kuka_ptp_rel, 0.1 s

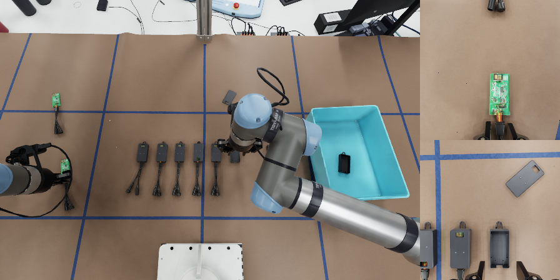R joints 30 -54 94 -88 110 69, 416 -123 61, -2 0 -100, -2 -100 0, 49. L joints -26 -79 -108 -125 -97 -90, 329 478 16, 17 5 -98, 30 -95 0, 27. Camera 193 -21 796, 34 -1 -94, -1 -100 1

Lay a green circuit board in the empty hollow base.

R: PTP_REL {A1 0.00, A2 0.04, A3 -0.06, A4 -0.04, A5 0.00, A6 -0.02}
R: GRIP(47.6)
L: GRIP(28.0)
